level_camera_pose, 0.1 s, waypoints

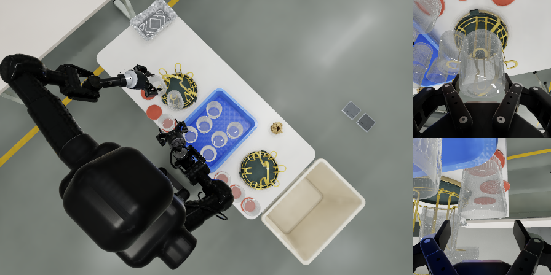R -182 1271 232, -38 64 66, -87 0 -50, 86. L -222 1154 400, 45 87 21, -41 -1 91, 69. Camera 1388, 0 99 13, 100 0 0
R454818308462564566413500450086 L444789350545587521459499591069

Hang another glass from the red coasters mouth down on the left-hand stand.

R454818308462564567414501450087 L445794350546586521460499591055
